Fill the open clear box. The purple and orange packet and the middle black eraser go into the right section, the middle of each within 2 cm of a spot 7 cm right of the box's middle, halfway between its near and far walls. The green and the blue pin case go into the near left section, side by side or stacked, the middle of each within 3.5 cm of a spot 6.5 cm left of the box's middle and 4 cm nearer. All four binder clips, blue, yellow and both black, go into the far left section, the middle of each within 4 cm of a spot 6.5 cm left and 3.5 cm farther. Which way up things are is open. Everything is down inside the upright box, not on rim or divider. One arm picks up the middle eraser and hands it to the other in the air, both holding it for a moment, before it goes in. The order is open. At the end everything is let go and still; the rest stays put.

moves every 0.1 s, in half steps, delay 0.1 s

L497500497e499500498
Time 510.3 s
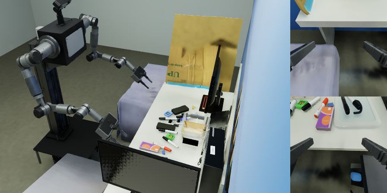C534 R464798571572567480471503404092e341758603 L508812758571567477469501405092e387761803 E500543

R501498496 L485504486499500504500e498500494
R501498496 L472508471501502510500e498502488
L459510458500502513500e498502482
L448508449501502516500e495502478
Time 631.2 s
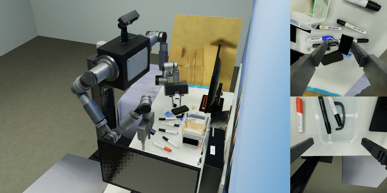C534 R499776540501600499466500406091e455749529 L554780638509600501401509491043e538754680 E500543

L589502447498438497490e538470462
L599502443496430498490e542462457
L599500443494428501490e541458456
L595500448493428504490e539454457
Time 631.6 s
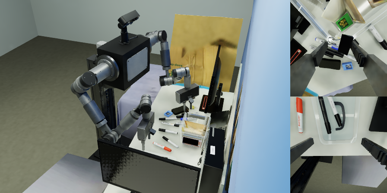C534 R499776540501600499466500406091e455749529 L574781627510599505417511445043e546747673 E500543

L584500453492430505490e536454459
L570500457493438507490e529456463
L551500464494450509490e523460469
L535498473495462508490e517470478
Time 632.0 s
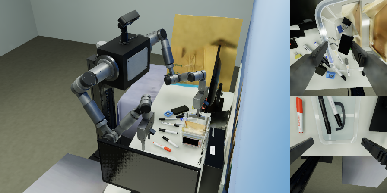C534 R499776540501600499466500406091e455749529 L590782617503600503454504411043e553738665 E500543

L520498483496478505490e509482488
L507498493498492501490e502494496
hold
hold
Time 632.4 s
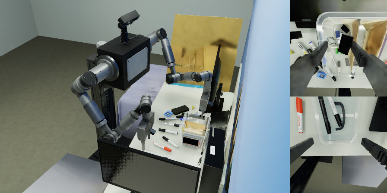C534 R499776540501600499466500406091e455749529 L594782614500600501467501405043e555735662 E500543

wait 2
L501514497e498504504
L505552492e495512510
L505594490e490520518
L501614494e488524522
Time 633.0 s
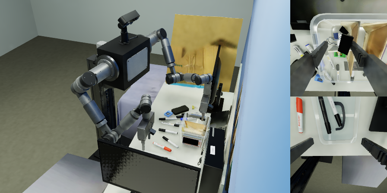C534 R499776540501600499466500406091e455749529 L595789612500600500468500405043e555736663 E500543

L497606499e487522520
L497570502e492514514
L498528501e497506507
L500504500
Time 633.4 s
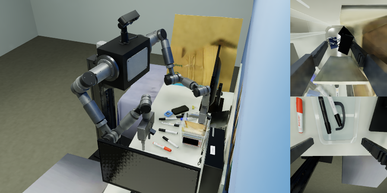C534 R499776540501600499466500406091e455749529 L594808612500600501467501405043e553740666 E500543

hold
hold
hold
L500500500500500500514
hold
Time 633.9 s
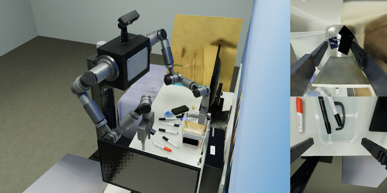C534 R499776540501600499466500406091e455749529 L594808612500600501467501405044e552740666 E500543

hold
L500500500500500500491
L501500502500500500490
L500498500500500500495
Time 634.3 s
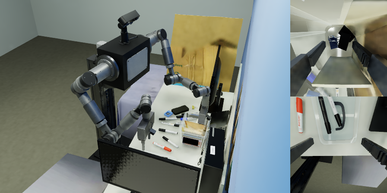C534 R499776540501600499466500406091e455749529 L594808612500600501467501405050e552740666 E500543

hold
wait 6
L501484502e502498499
L506444501e507490493
L507404503e514480484
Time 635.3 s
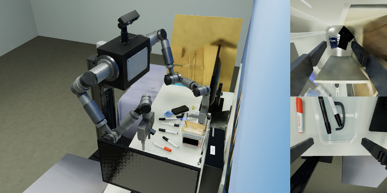C534 R499776540501600499466500406091e455749529 L594805612500600501468501405048e553739666 E500543

L504386507e516476483
L500396512e514478484
L499432510e508484490
L499474503e504494495
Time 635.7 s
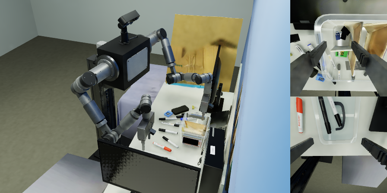C534 R499776540501600499466500406091e455749529 L595784614500600501468501405048e556735663 E500543

hold
hold
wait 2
L511484488e511482491
L530456465e530448472
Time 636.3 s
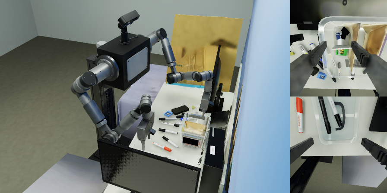C534 R499776540501600499466500406091e455749529 L595781614500600501468501405048e557733662 E500543

L532448461e533442470
L516470481e515470486
L504492495
hold
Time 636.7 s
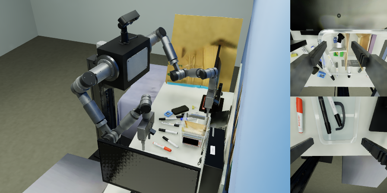C534 R499776540501600499466500406091e455749529 L600774608501600500467501405048e561725657 E500543

hold
hold
L496500505e495506503
L483504511502504496500e482520502
L467506518503510493500e464534503
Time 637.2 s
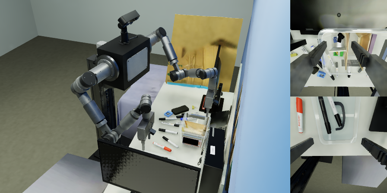C534 R499776540501600499466500406091e455749529 L599774609501600501467501406048e560727658 E500543

L450506529505510492500e449546506
L437506542505508492500e434554508
L425504549501506494500e422556511
L414500558e416552512
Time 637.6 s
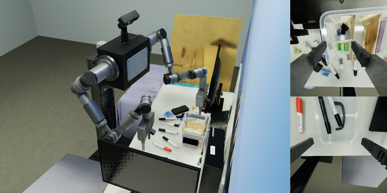C534 R499776540501600499466500406091e455749529 L588775616507600503461505408048e549736659 E500543

L409500566e414546513
L408500571499494506500e413538516
L411500569496490509500e421528514
L420500561496490509500e431522515
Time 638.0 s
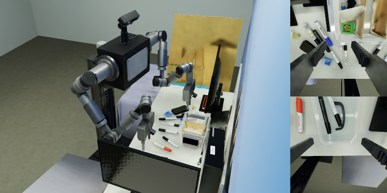C534 R499776540501600499466500406091e455749529 L569774630506600502463504407048e531745662 E500543

L439500550498492508500e450512510
L464500529497494507500e468506506
L486502511e489502502
hold
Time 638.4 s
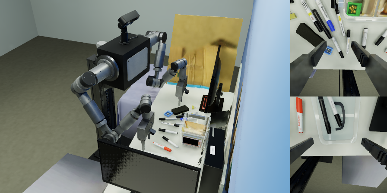C534 R499776540501600499466500406091e455749529 L558774639500600500468500405048e521748664 E500543

hold
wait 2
L507510507503500501500e504504507
L525538529504498502500e514518534
L546570559506494506500e524532565
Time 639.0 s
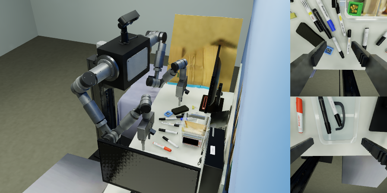C534 R499776540501600499466500406091e455749529 L559776641500600501468500405048e522750667 E500543

L565592589506490506500e534538592
L581596615503486505500e537538612
L588584629501484502500e539528619
L590564630498480497500e538518618
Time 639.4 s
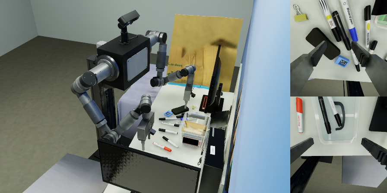C534 R499776540501600499466500406091e455749529 L574795661495600503476502403048e529757685 E500543

L585544621497480495500e533506606
L569522596497484492500e525500581
L543508558499490494500e514498548
L517502523e506498517
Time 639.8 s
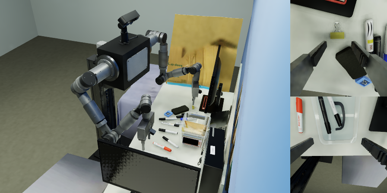C534 R499776540501600499466500406091e455749529 L590803683499600501490501401048e535759705 E500543

L505500504
hold
hold
hold
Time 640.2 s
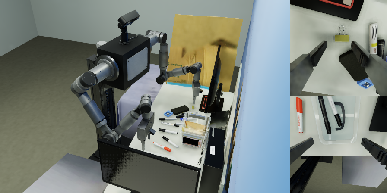C534 R499776540501600499466500406091e455749529 L592804685500600500491500400048e535759707 E500543

L499510498
L498520497
L498520497
L500518496
L500518496
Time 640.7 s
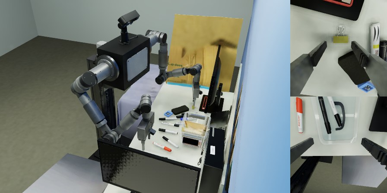C534 R499776540501600499466500406091e455749529 L592807684500600500490500400048e534759708 E500543

L498516497
L498514497
L499512498
L500510500
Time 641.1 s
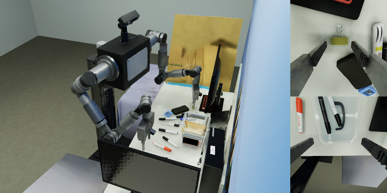C534 R499776540501600499466500406091e455749529 L591811683500600500490500401048e533759708 E500543

L500510500
L500510500
L500508500
L498508501
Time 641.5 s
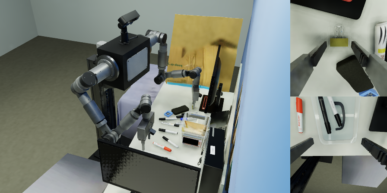C534 R499776540501600499466500406091e455749529 L591813683500600500490500401048e532759708 E500543

L498508501
L500506500
L500506500
L500508500
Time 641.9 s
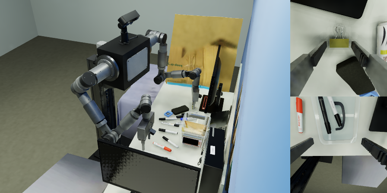C534 R499776540501600499466500406091e455749529 L591815683500600500490500401048e531759708 E500543

L500508500
L500506500
L500506500
L500506500
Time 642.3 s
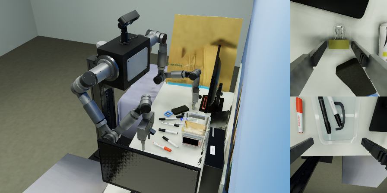C534 R499776540501600499466500406091e455749529 L591816683500600500490500400048e531760709 E500543

L500506500
L500504500500500500460
L498500501500500500460
L498500501500500500464
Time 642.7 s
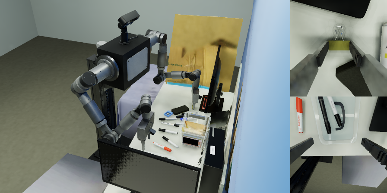C534 R499776540501600499466500406091e455749529 L591817683500600500490500400037e530760709 E500543

L500500500500500500464
L500500500500500500464
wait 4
L495488484e503500489
L484462444499506503490e512498462
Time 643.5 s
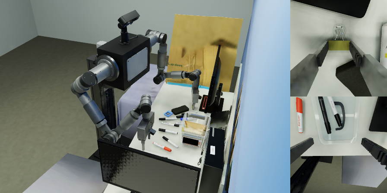C534 R499776540501600499466500406091e455749529 L591817683500600500490500400037e531759707 E500543

L472428406499512503490e523492431
L466400389498512501490e528486412
L467390394499512498490e529480407
L469400420501510497490e523478420
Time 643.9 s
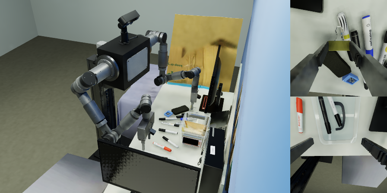C534 R499776540501600499466500406091e455749529 L584801664498600500482500402037e534758695 E500543

L481434451501506497490e515484448
L494474483e504494481
L500494496
hold
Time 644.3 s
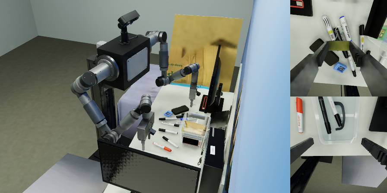C534 R499776540501600499466500406091e455749529 L581789655500600501478501402037e537755684 E500543

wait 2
L483496487500504500490e488500489
L439480458501510502490e462494458
L396458428504514502490e436486424
L380438417500514500490e422474409
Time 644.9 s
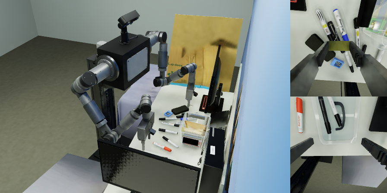C534 R499776540501600499466500406091e455749529 L572786649499600502474502403037e532754678 E500543

L394430427494510499490e428468418
L430446452496506500490e453472444
L475478483e484488477
L495496496
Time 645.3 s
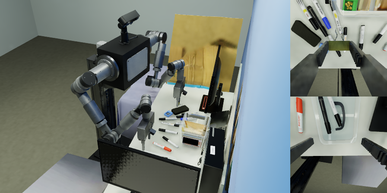C534 R499776540501600499466500406091e455749529 L554774636500600500467500406037e520749664 E500543

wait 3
L507500496499502498490e504500500
L526504481501504494490e521496499
L552510466503506493490e542492495
L570514454503506493490e557486493
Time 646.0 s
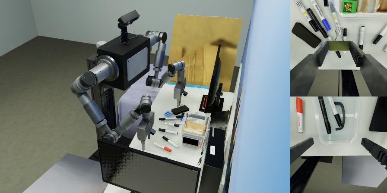C534 R499776540501600499466500406091e455749529 L557775634502600501465502406037e523748664 E500543

L580516448503506493490e568482493
L588518445502504496490e577474492
L590518448e580468493
L586516453499498503490e578464494
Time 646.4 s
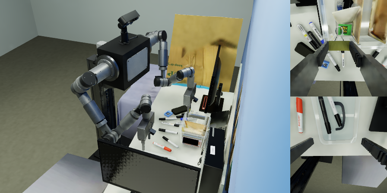C534 R499776540501600499466500406091e455749529 L574780622505600504462505408037e537744662 E500543

L576512462497494507490e570464494
L564508470494492506490e557466497
L547504478496494505490e544474499
L528502488e525482499
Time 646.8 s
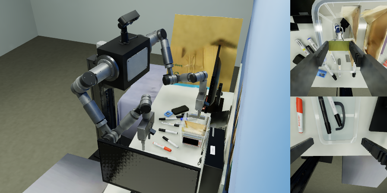C534 R499776540501600499466500406091e455749529 L589783615501600502466502406037e550738661 E500543

L511498495e509494499
hold
hold
hold
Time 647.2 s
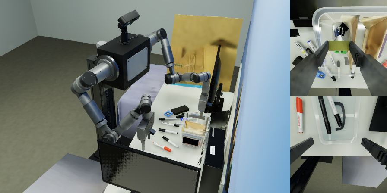C534 R499776540501600499466500406091e455749529 L592783614500600501466501406037e553736662 E500543

hold
L504528495498498501490e497508507
L506594491e490522522
L505642497e487532532
L500618504e489526528
L498550504e496510512
